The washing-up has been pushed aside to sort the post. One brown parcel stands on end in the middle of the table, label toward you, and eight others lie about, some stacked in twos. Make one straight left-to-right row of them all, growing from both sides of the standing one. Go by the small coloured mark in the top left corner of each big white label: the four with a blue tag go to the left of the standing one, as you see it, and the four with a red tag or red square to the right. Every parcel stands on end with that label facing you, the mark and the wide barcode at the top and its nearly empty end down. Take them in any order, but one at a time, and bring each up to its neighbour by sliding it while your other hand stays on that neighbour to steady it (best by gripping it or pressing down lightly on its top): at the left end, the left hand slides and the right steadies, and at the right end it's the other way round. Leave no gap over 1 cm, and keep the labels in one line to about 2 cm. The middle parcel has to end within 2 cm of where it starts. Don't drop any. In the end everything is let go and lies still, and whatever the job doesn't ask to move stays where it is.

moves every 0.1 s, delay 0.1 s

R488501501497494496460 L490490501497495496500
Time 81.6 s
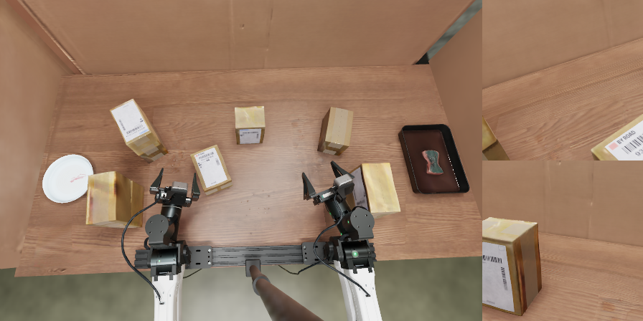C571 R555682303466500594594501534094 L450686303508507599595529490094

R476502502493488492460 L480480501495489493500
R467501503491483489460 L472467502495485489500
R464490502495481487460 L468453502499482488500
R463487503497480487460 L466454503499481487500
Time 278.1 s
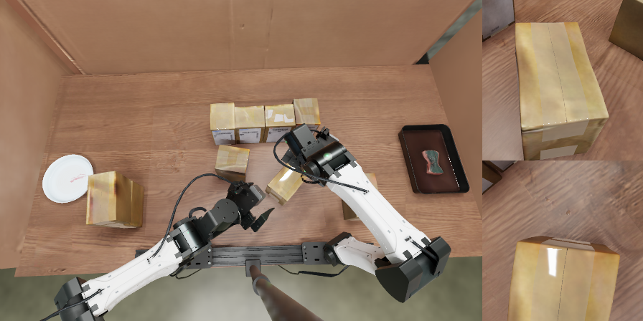C571 R548685307513593534583508445093 L515689283574547548559489420093

R482465489503486510500 L496539504497500505500
R486466493503486510500 L497532505497500505500
R490468495502486510500 L500527505499500504500
R492466496503486511500 L501527505499500505500
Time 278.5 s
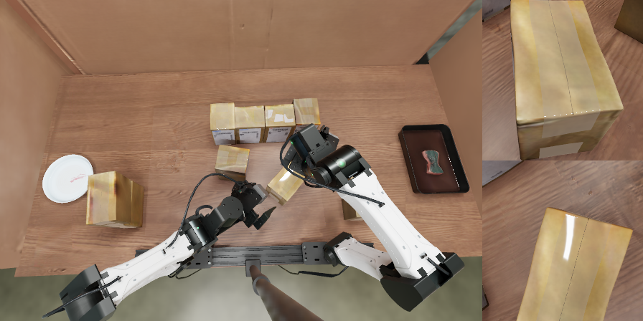C571 R544678304502594535589514457093 L517695286575547548559488420093

R494468497503488510500 L498527503498499506500
R495472496504490509500 L497524502499499505500
R495475497504491508500 L498520502499499504500
R496476496504492507500 L497520501499499504500
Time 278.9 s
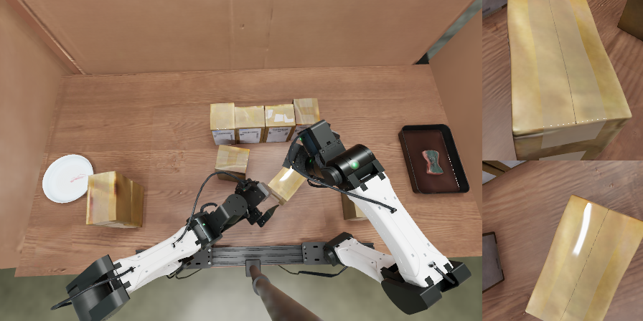C571 R543673303493594535592520466093 L519698287574548547559488420093

R496476497504493507500 L497521501499499505500
R496476497504493507500 L498519501499499504500
R497476497504494507500 L498519500499500504500
R498478498504495506500 L497516500499500504500
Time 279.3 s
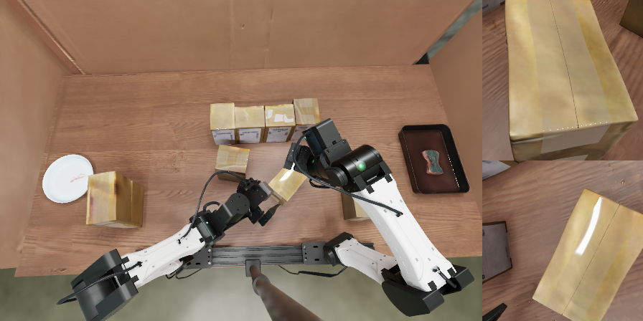C571 R542670302488593534593523471093 L520700288574548547559488420093

R498481498504497505500 L496514499500500504500
R499483499504498505500 L496512499500499503500
R500484499504498504500 L495512499500499503500
R500484499504499504500 L495512499500499504500
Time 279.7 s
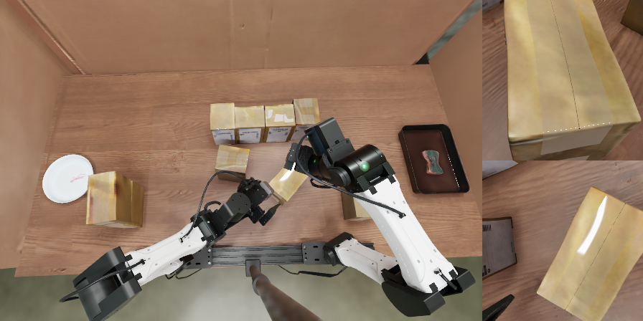C571 R541669302486593534593524473093 L520700288574549547559488420093

R500484499504499504500 L495513499500500504500
R500487499503499503500 L495512499500500503500
R500493499 L495510499
L497506499
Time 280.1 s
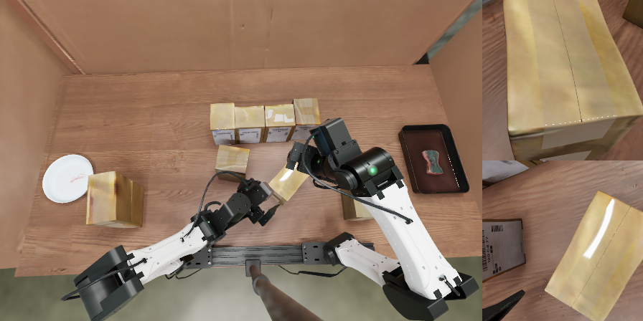C571 R541665302483591537593528475093 L520703288573550547559488420093

L498502500
hold
hold
hold
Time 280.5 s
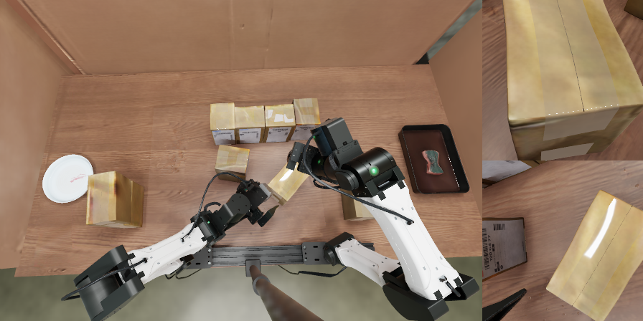C571 R541665302483591537593528475093 L519703287573551546559489420093

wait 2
L500502500
L501505499499499500500
L501509498
L501511498498499502500
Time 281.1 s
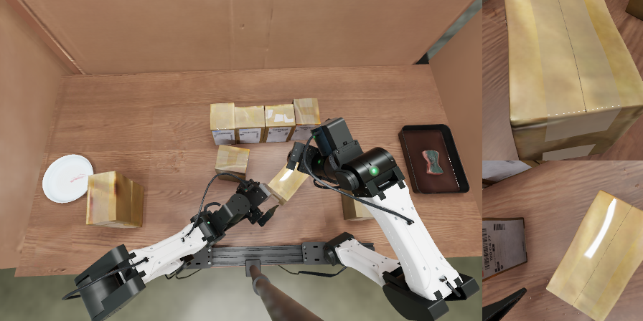C571 R541665302483591537593528475093 L519704288572550547559490420093

L501511498
L502510497
L502508496
L504508496
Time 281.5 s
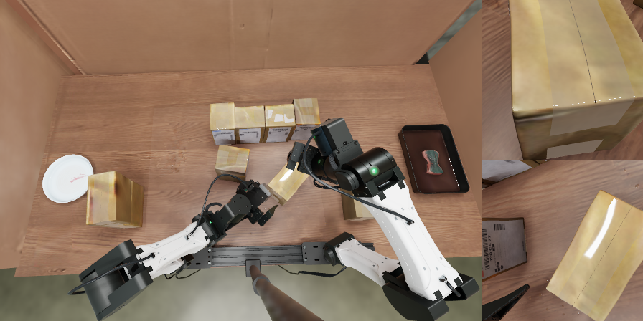C571 R541665302483591537593528475093 L519707288571552548560491421093

L506507497
L507508498
L506508498499500499500
L507506499
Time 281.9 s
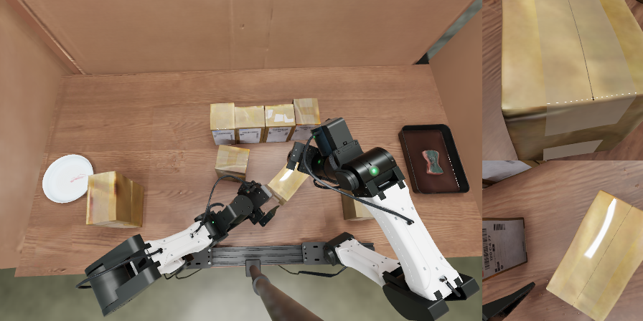C571 R541665302483591537593528475093 L521709288571551548560491420093

L507505500
L507504502
L509500503
L510497504
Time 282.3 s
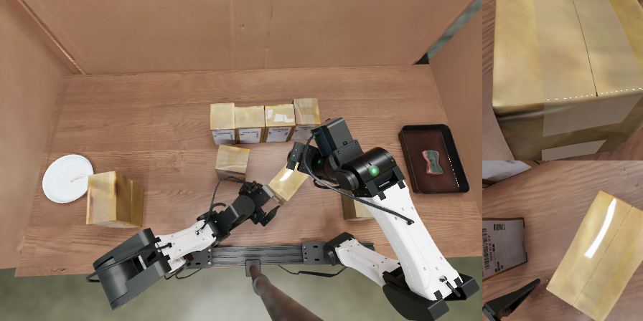C571 R541665302483591537593528475093 L521712288570553548560491421093

L513494505500500497500
L516492505500500496500
L517492505500500496500
L518491505500500496500
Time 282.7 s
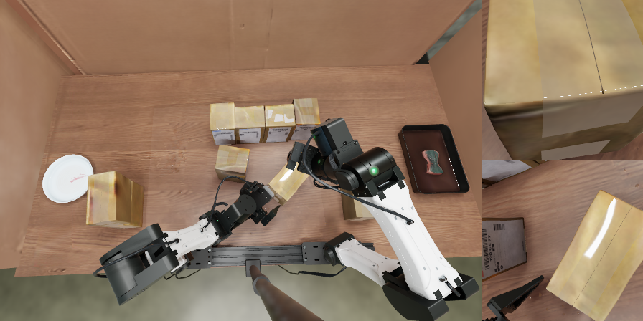C571 R541665302483591537593528475093 L523714289570553548560491421093

L519492504500500496500
L519491504500500496500
L517492504500500496500
L516492506500500496500
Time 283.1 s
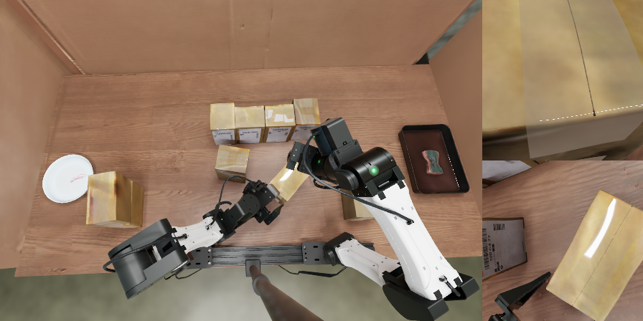C571 R541665302483591537593528475093 L525714290571553547560491420093

L515493507500500496500
L514493507500500496500
L512492506500500496500
L511491504500500497500
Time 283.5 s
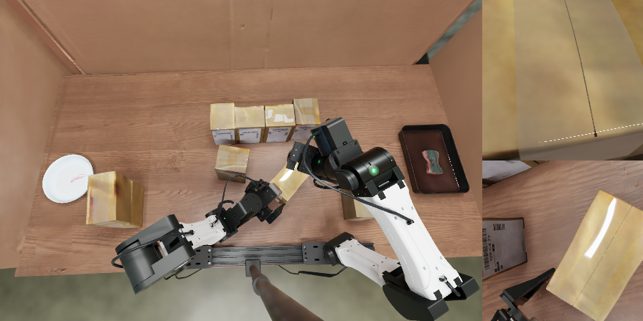C571 R541665302483591537593528475093 L527715291571552548560491420093

L511490503500500497500
L511490504500500496500
L510490504500500497500
L508493503
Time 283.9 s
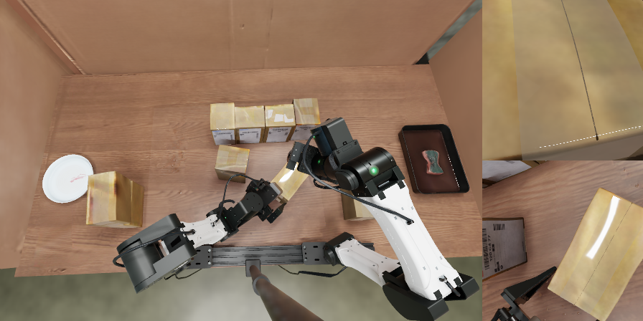C571 R541665302483591537593528475093 L528714292571551548560491420093

L505496501
L502499500
hold
hold
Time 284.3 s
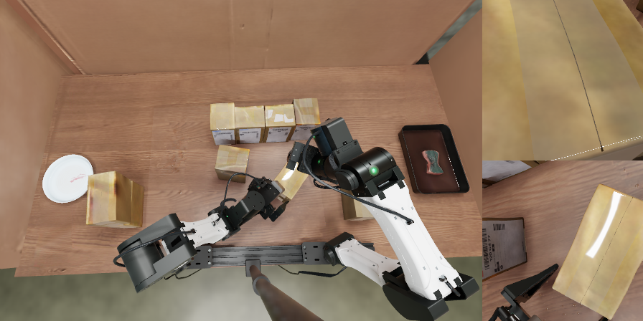C571 R541665302483591537593528475093 L529713292572550548560490421093

hold
L489498493499500501500
L477496488499500502500
L474486488
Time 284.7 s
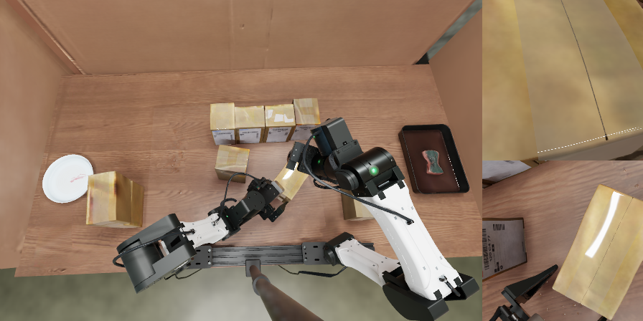C571 R541665302483591537593528475093 L527713291571553547560490421093

L475482489
L476482490
L476483491499500499500
L490482492500497499500
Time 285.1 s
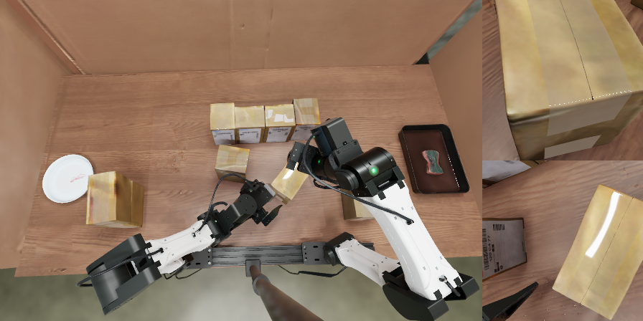C571 R541665302483591537593528475093 L521705288571552548560490421093

L505481491501493498500
L507486495501493498500
L504486503502493497500
L497492507502494498500
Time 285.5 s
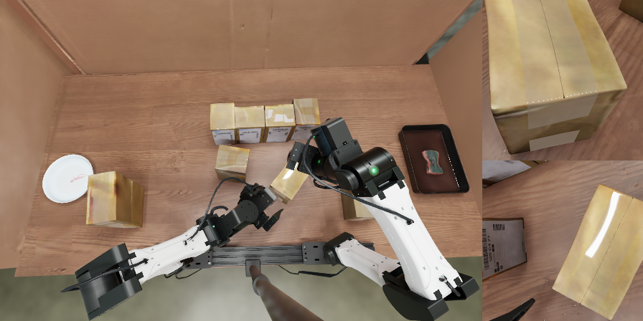C571 R541665302483591537593528475093 L522702285570552549563489423093

L497495504502496499500
L498495502502498499500
L499495502
L499495501
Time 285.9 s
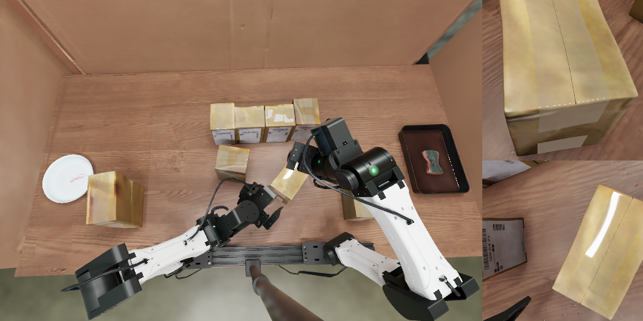C571 R541665302483591537593528475093 L522702286568552551565489425093

L500496501
L500497500
hold
hold
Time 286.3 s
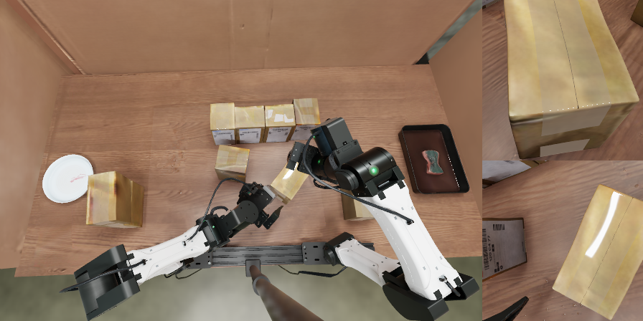C571 R541665302483591537593528475093 L522701286568551552565490425093

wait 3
L500503500
L500506500499500501500
L500510499
L499514499
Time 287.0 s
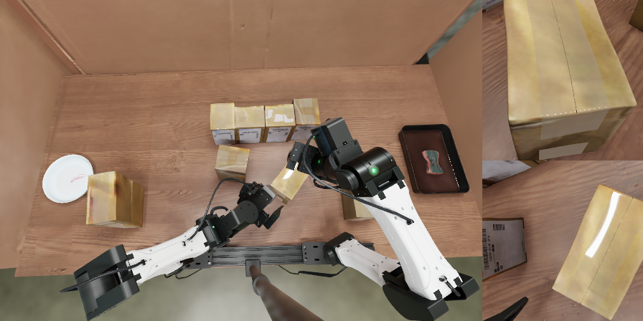C571 R541665302483591537593528475093 L522700286569550553565489425093

L498518498498500503500
L496522498498500505500
L495524497497500506500
L494525497497500506500
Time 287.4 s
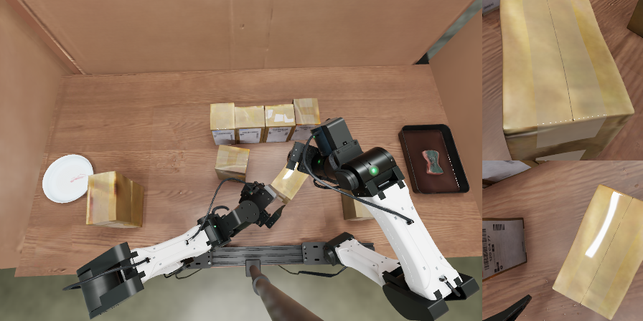C571 R541665302483591537593528475093 L523701287569549553565489425093

L495524497498500505500
L497524498498500504500
L497526498498500504500
L496525498498500504500
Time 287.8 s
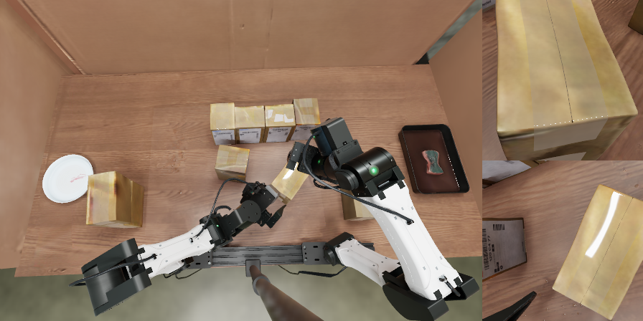C571 R541665302483591537593528475093 L525703287570548553565489425093

L495525498498500505500
L496525498498500505500
L497525498498500505500
L496525498498500505500
